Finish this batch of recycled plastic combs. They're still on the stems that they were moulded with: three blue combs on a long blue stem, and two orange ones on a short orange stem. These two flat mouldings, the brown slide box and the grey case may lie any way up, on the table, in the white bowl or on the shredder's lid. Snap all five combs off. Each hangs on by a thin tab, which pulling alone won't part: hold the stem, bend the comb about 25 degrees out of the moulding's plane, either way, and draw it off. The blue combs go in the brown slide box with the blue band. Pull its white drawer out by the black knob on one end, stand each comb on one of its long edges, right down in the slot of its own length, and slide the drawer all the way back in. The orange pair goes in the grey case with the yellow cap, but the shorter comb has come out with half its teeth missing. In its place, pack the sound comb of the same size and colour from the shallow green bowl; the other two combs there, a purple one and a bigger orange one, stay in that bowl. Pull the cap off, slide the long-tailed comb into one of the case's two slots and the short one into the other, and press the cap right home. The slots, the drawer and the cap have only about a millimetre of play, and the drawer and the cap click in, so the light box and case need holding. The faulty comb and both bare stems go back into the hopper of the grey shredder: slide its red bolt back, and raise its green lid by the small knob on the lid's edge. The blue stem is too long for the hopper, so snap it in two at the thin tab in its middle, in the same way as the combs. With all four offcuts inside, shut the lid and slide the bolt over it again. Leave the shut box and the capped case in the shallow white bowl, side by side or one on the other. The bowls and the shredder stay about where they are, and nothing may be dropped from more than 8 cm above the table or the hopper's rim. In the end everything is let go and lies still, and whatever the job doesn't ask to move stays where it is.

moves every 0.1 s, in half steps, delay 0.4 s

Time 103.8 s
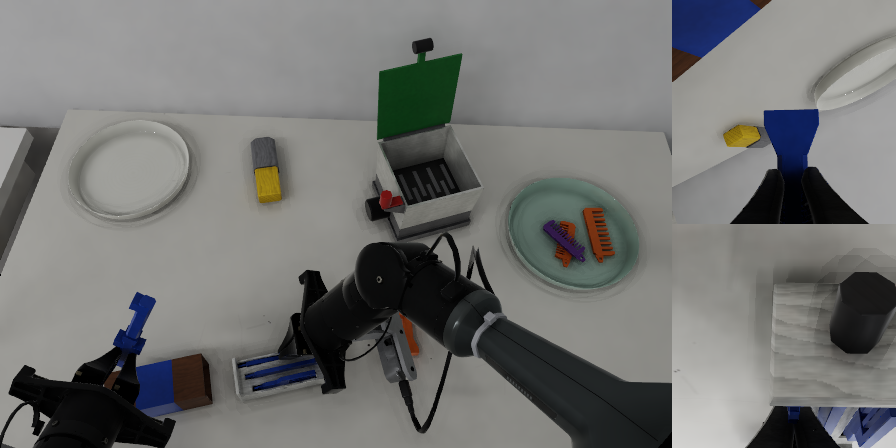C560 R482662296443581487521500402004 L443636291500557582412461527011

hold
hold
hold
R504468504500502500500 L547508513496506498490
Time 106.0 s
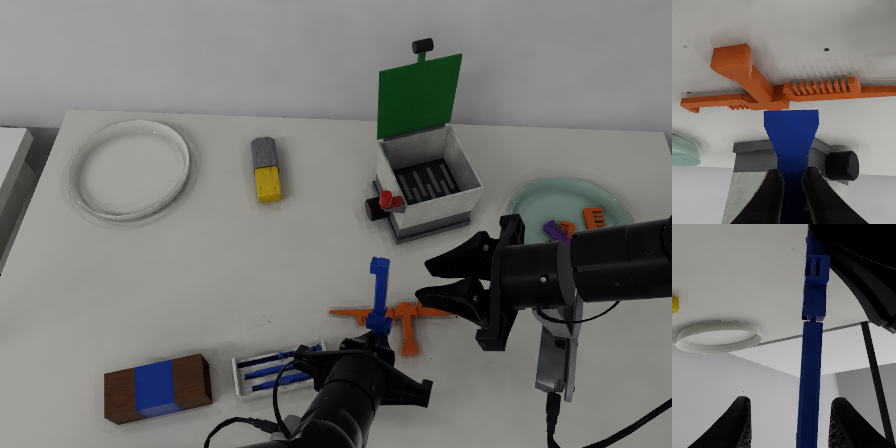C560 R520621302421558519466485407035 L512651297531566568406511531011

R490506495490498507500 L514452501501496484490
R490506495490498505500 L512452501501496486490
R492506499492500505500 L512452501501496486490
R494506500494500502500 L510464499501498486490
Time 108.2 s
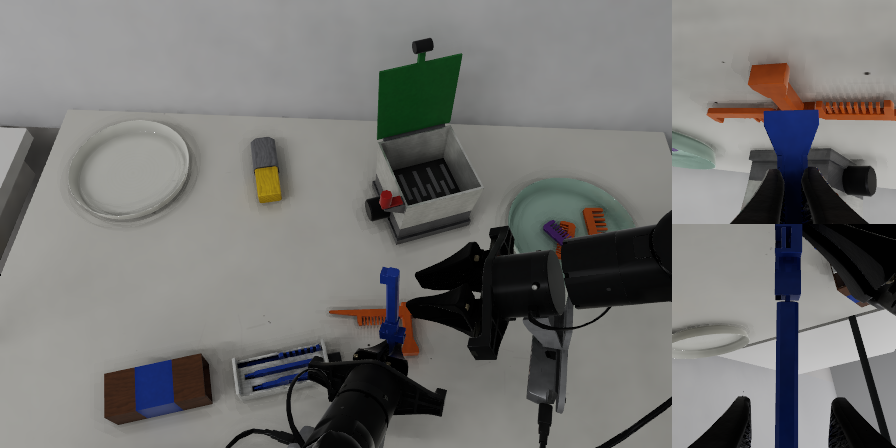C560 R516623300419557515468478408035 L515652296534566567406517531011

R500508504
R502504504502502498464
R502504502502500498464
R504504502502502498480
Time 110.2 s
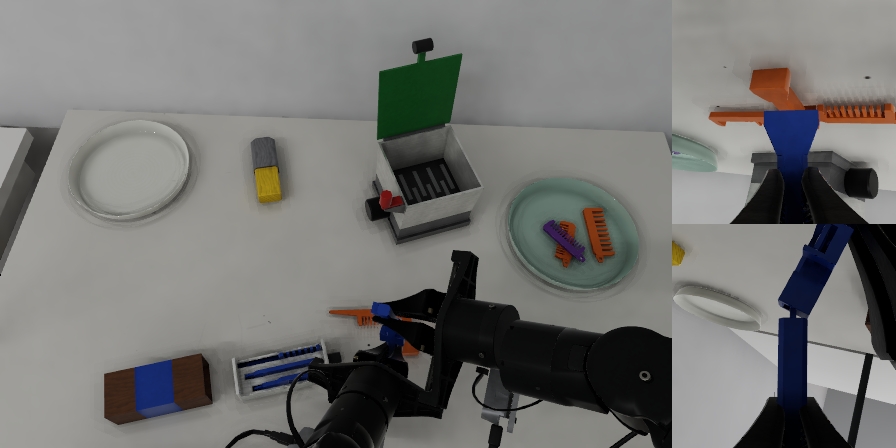C560 R509628296426555539473528408010 L515652295534566567407517531012

R489474485523492490490
R489476489518492493490 L496504504
R489480491512490495490 L494508504
R487480491510490497490 L494508504
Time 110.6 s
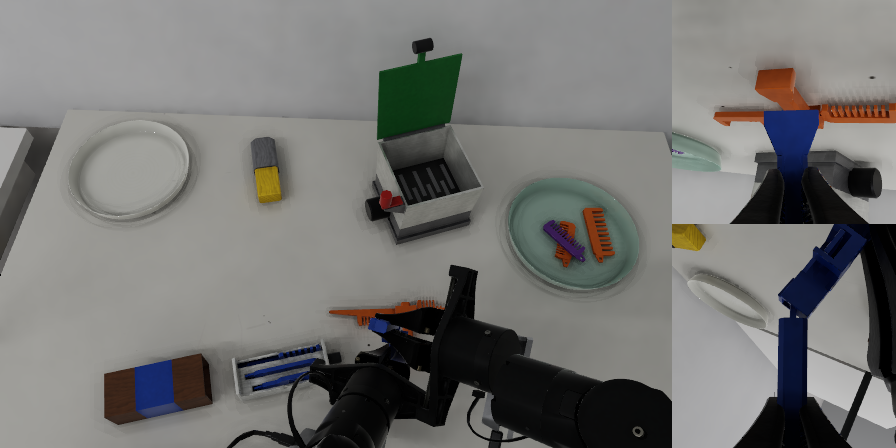C560 R509628294429553546476544413010 L516652295535566567407517532012

R487480491510490497490 L494508504
R487480493510490497490 L494508504
R487482493508492497490 L494510504
R487482493508492497490 L494510504
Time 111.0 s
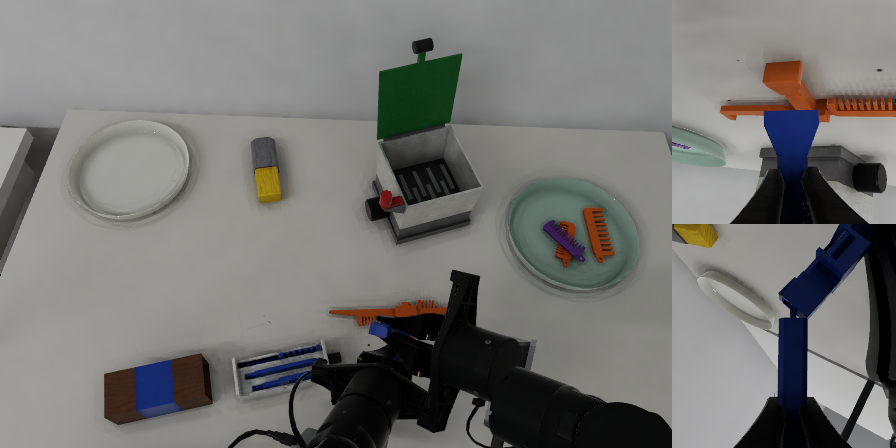C560 R509627293431553549477548416010 L517651294536565567407517533012

R487482493508492499490 L494512504
R488482495508492499490 L494512504
R488482495508492499490 L494512504
R490484495506494500490 L494512502
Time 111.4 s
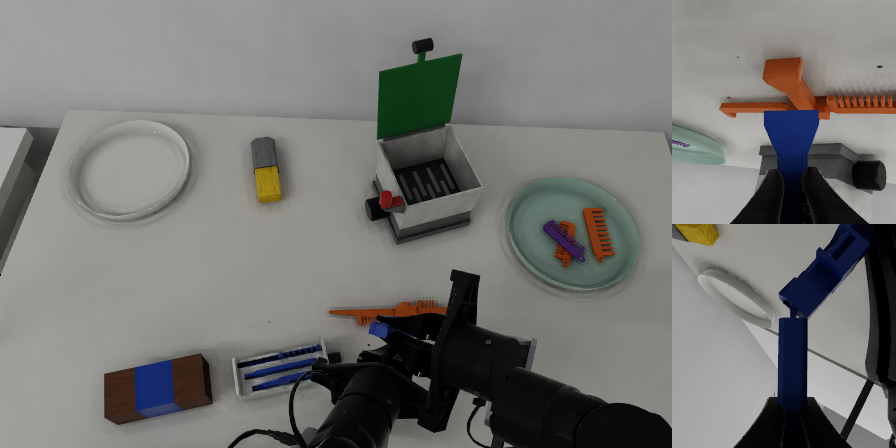C560 R509627293431553549478549416010 L517650295536565567407517533012

R492494497512492497490 L494512502
R494504498516492495490 L494512502
R494512498520490493490 L494512502
R494520500520490493490 L496510500
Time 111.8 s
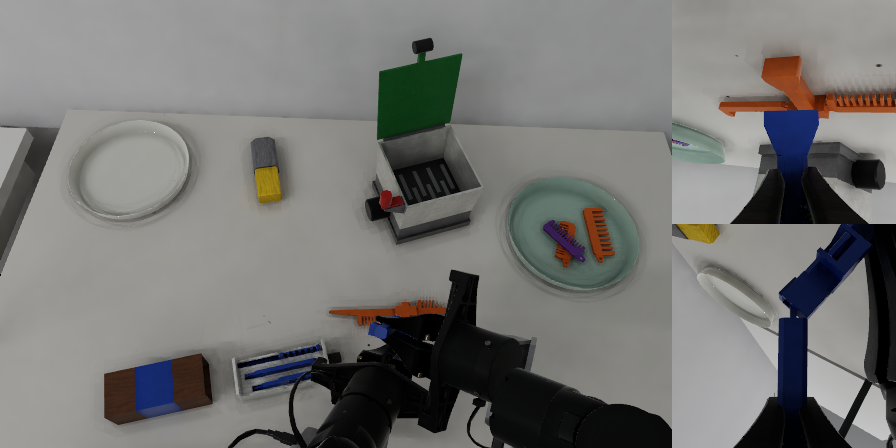C560 R509627293430553549479550416010 L517650295536564568407517533011

R502516500517494491490 L502504496
R502502498515498489490 L504502494
R498492494511498491490 L504502494
R497484490511498491490 L504500494
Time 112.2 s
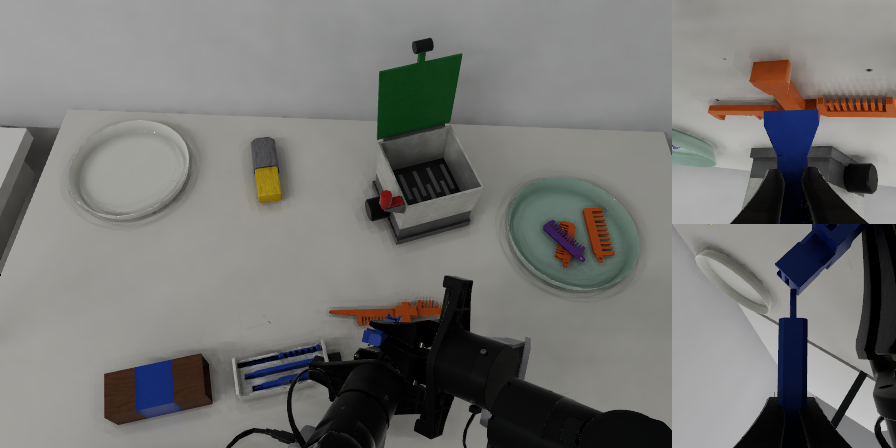C560 R507627291428549549482555418010 L515651296534565568406517530011

R498488494510498493490 L504500494
R500494502507496491490 L504500494
R503500508507496491490 L502500496
R503500508507496491490
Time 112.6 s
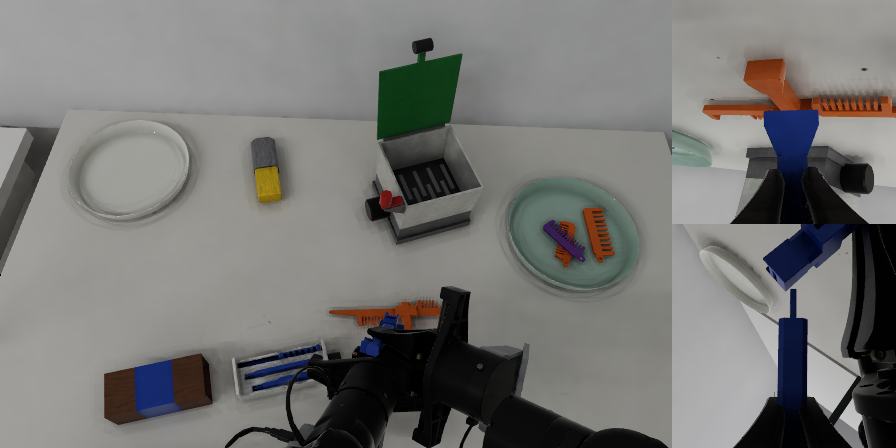C560 R506627289429548551483559421010 L515652296534565568406517530011

R501498510508496493490
R501498510508496493490
R501498510508498493490
R501498508506498496490
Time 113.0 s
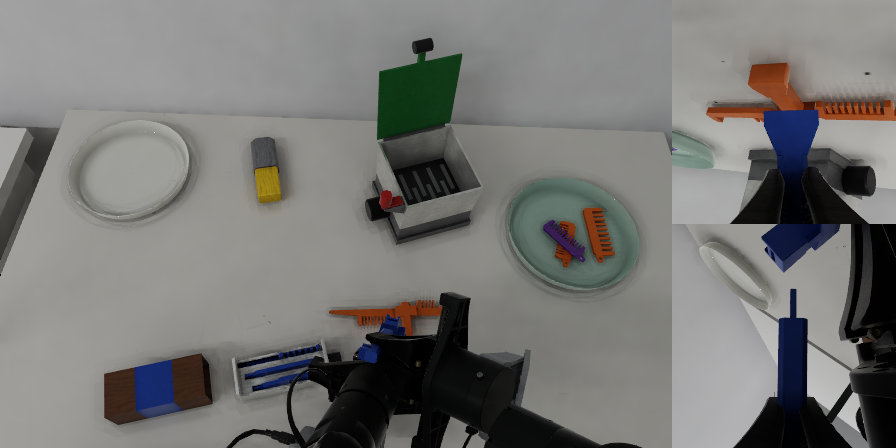C560 R506626288429548552483560422010 L515652296534566568406517530011

R500500506
R500502504
hold
hold
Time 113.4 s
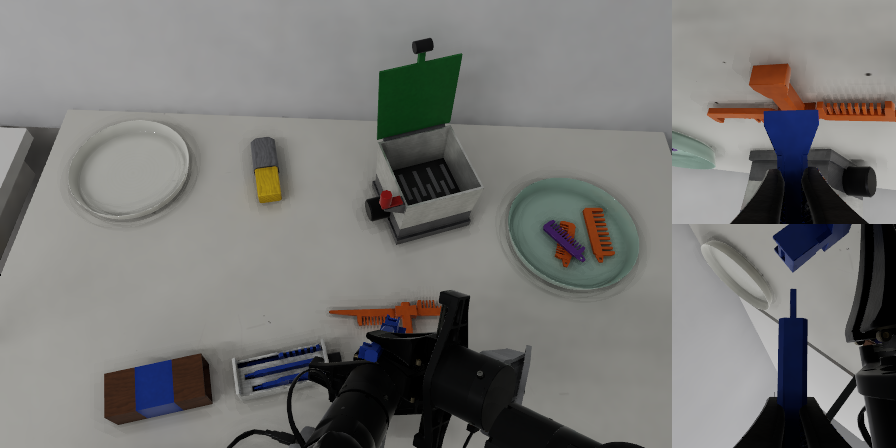C560 R506626288429548552486562423010 L516652296534566567406517530011

hold
hold
hold
R525470516512500495490
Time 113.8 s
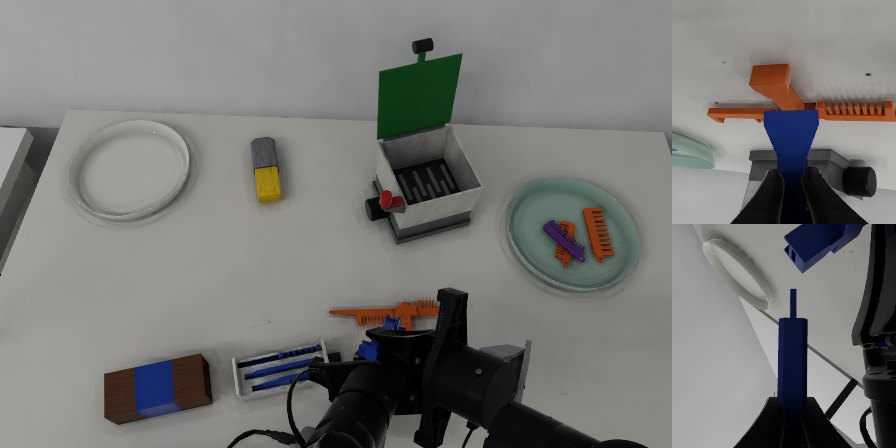C560 R506626289429548552487564424010 L516652296534566567406517530011

R527466518512500493490
R548436529521498489490
R550422557527496478490
R556414589532500468490
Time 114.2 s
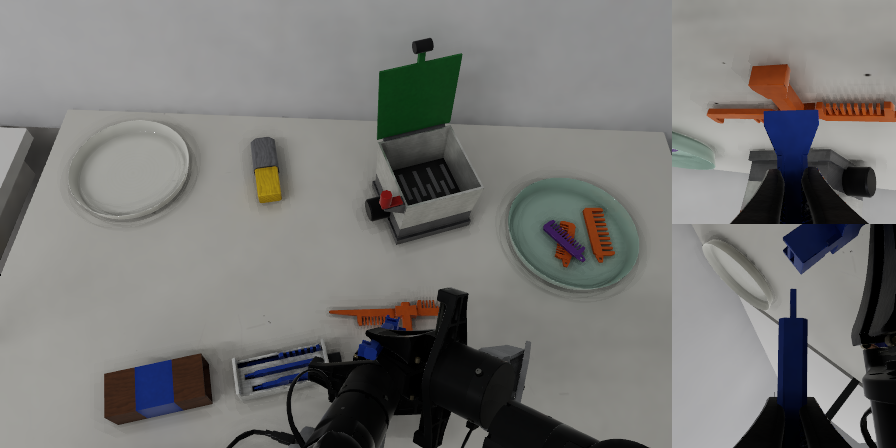C560 R507625289430548552487563424010 L515652296534566567406517530011

R558424618531504460490 L495496492490500495490
R557442635527506454490 L491494485481498487490
R560462642523508450490 L477490461467500480490
R562470646523508448490 L466488442458502473490
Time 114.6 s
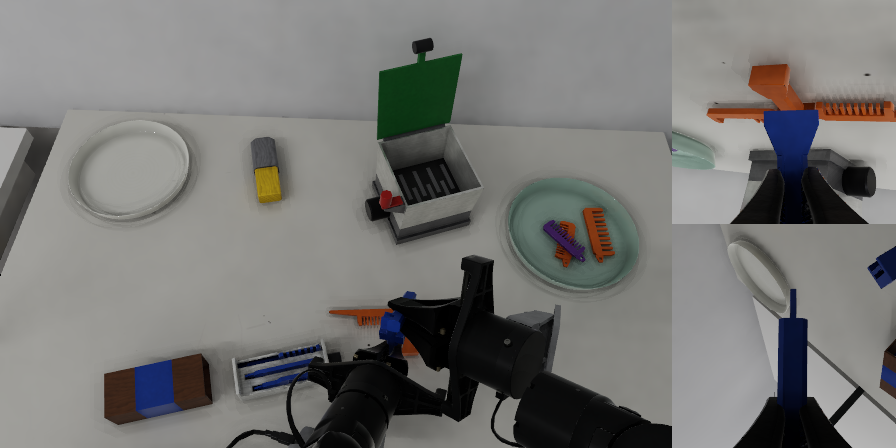C560 R512616296432548555495571430010 L515652296534566567406517530011

R561480640521504449490 L453494431467512484490
R559486636521502449490 L445502425480520495490
R551498629519494447490 L442512442501524512490
R542508625516488443490 L441518460514526523490
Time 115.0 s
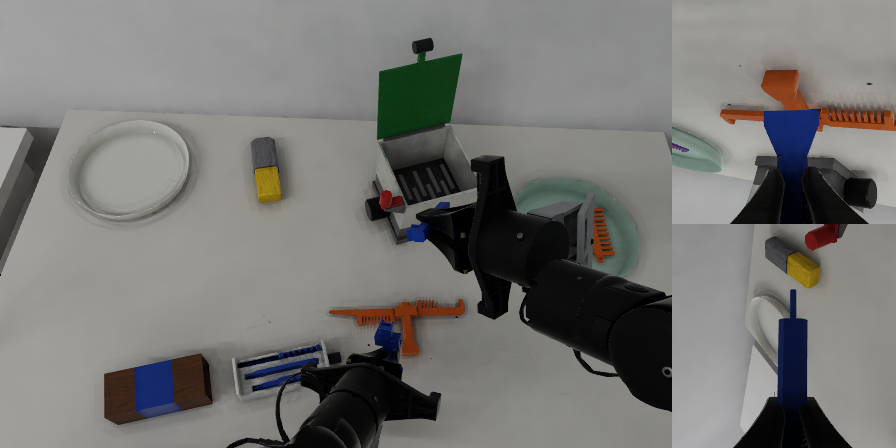C560 R520610316446560559517577438010 L513649292540570560408527529011

R527520608512480443490 L458518477518522523490
R516528593510474445490 L469516490518518523490
R503526570509470453490 L484514495511510515490
R494520555507470461490 L492512497505506510490
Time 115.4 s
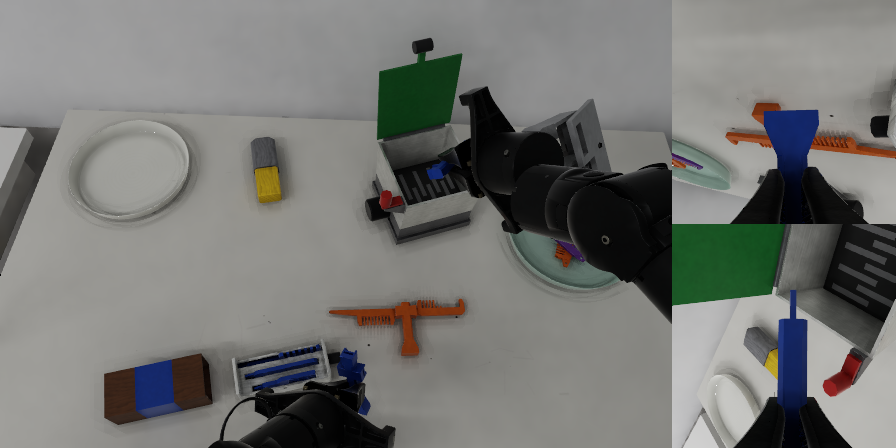C560 R529616338465573559542568440010 L503648282545573551412530536011

R490500537510476473490 L496512498500502506490
R490482527513482483490 L500512498
R491460519516490493490 L500514498
R493446514518494499490 L500514498
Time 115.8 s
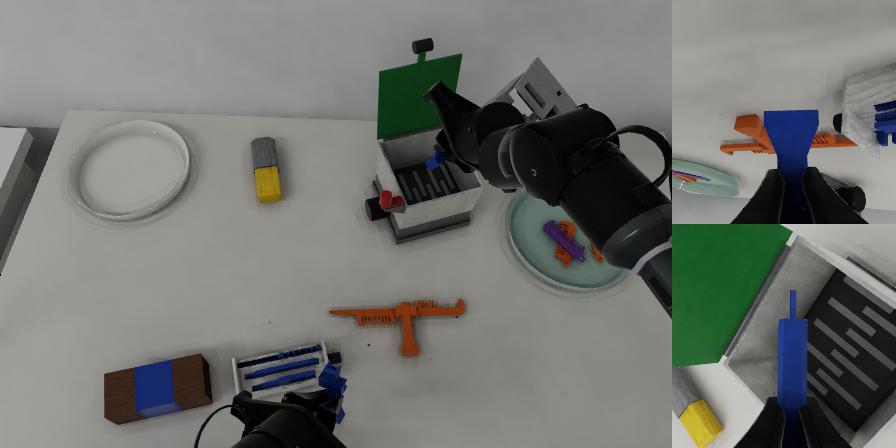C560 R531630351480584550570548448010 L497648280543572554413517547011

R495438512518498503490 L500514496
R497436510518500505490 L500514498
R497438510518502505490 L500512498
R497438510518502505490 L500508498
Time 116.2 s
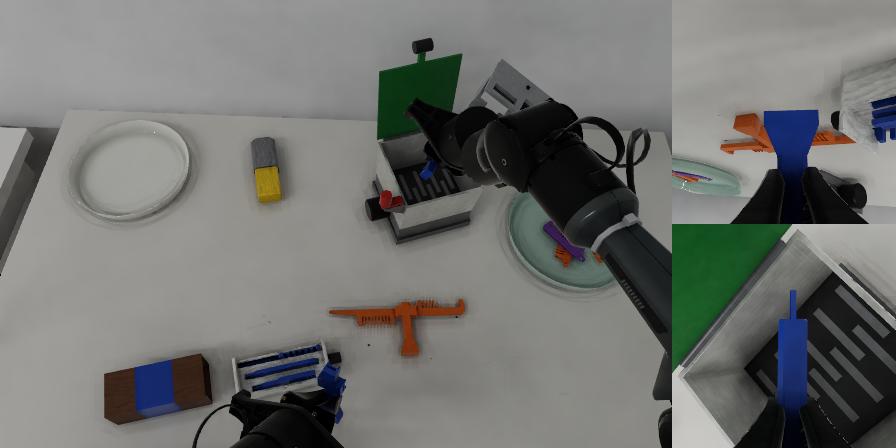C560 R531637353484588544581537454010 L497648280543572554413516547011

R497458510518502505490
R497488508514502505490
R496520506508500503490
R498542504
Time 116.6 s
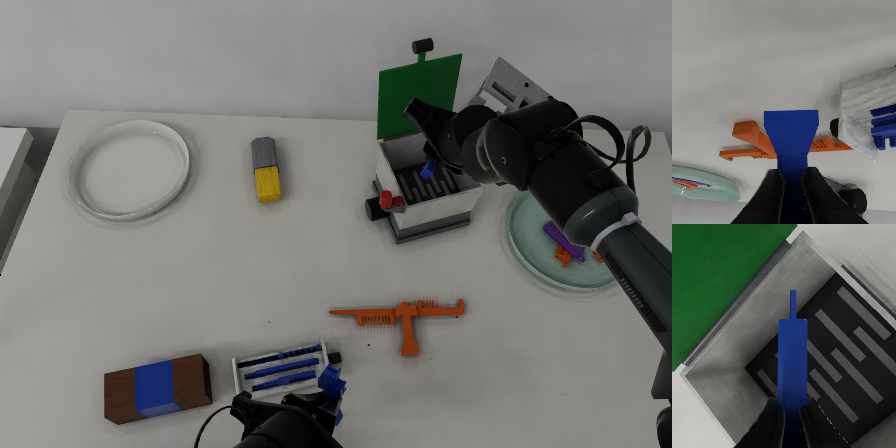C560 R530636354484588545581537455010 L497650280542573554413515548011

R498546502
R498546504
R496548504
R496550504
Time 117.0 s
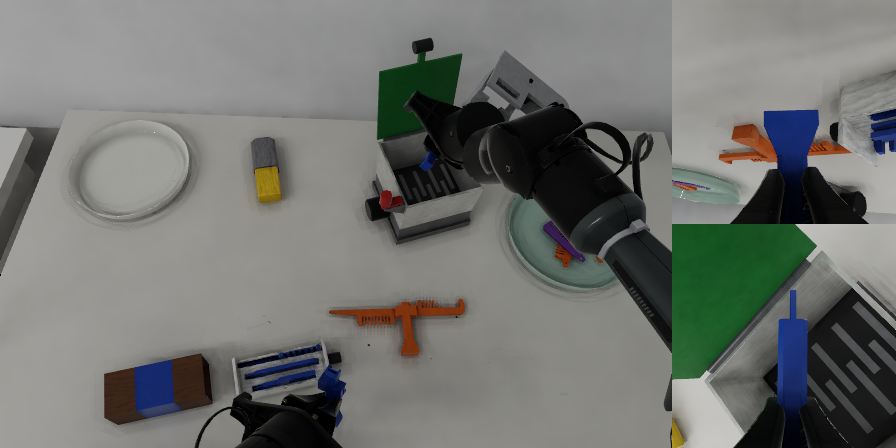C560 R530635355483585550581541458010 L497650280542573554413515547011

R498536504
R498520502
R500508502
R498504502
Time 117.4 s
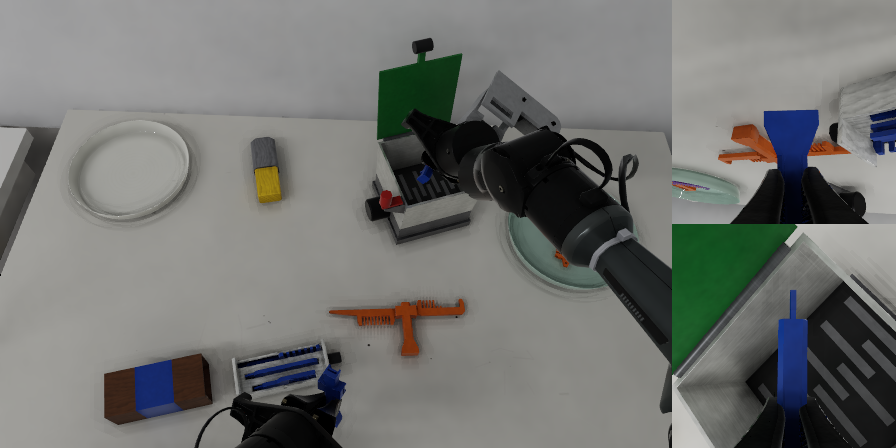C560 R530642355483584551581542458010 L497650280542573554413515547011

R500504502
R500504502
R500504502
hold
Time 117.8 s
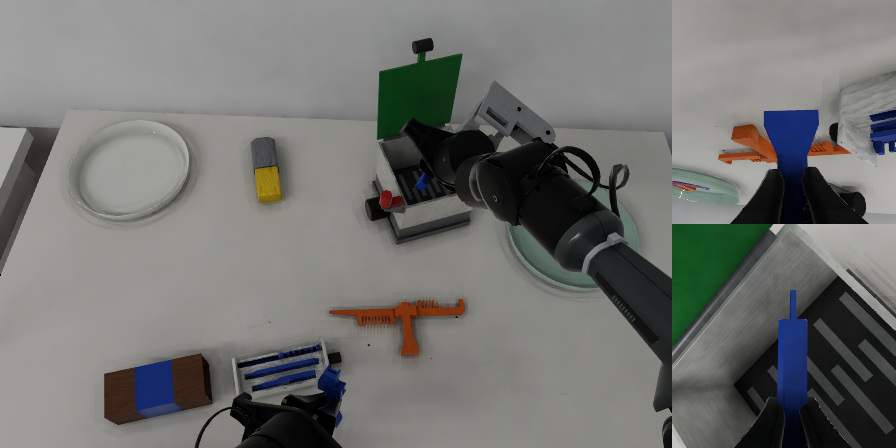C560 R530645355483584551581542458010 L497650280542573554413515547011

hold
hold
hold
R500502500498500500520
